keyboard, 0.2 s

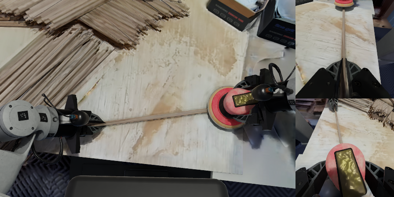R 223 752 150, -62 79 3, 5 0 100, 64. L -126 804 104, 64 76 8, 13 0 -99, 11. Camera 815, 0 98 21, 100 0 0

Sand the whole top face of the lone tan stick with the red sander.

R> a1 f4 s1 x41 L> x11
